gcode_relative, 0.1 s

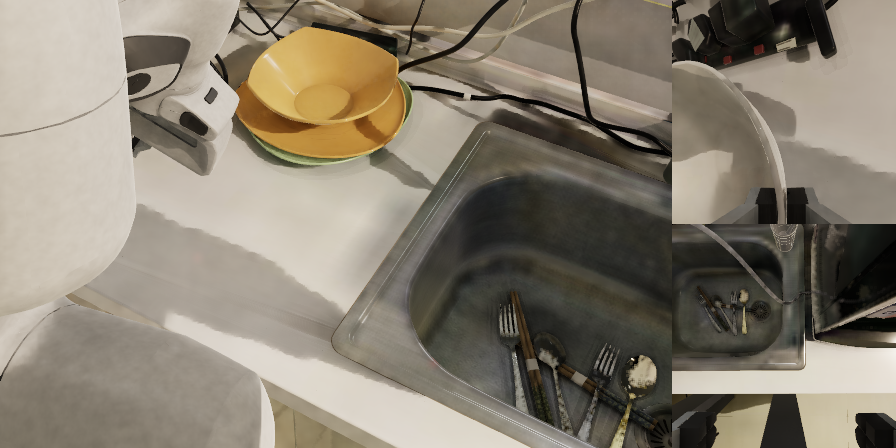R 330 -260 354, 5 1 -100, -2 -100 -1, 78. L 371 552 113, -9 46 -89, 18 -87 -46, 5. Camera -117 7 733, 59 32 -74, 49 -87 1

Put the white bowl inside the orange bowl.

T2 G91 G1 X1.2 Y-2.5 Z1.0 A0.0 B0.1 C-0.4 S0.0
